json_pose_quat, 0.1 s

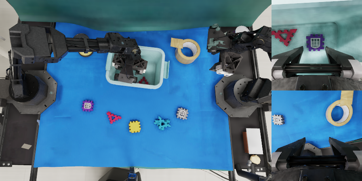R 104 -294 190, 5 21 -98, 98 -18 1, 60. L 108 38 25, -17 8 -98, 19 98 5, 60. Camera -158 20 819, 21 -2 -98, 1 -100 2
{"right": {"position": [0.104, -0.294, 0.190], "rotation": [0.068, -0.765, -0.635, -0.086], "gripper": 0.060}, "left": {"position": [0.108, 0.038, 0.025], "rotation": [0.086, -0.092, -0.992, -0.033], "gripper": 0.060}}

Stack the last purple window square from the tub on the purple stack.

{"right": {"gripper": 0.061}, "left": {"position": [0.107, 0.039, 0.019], "rotation": [0.087, -0.093, -0.991, -0.033], "gripper": 0.061}}
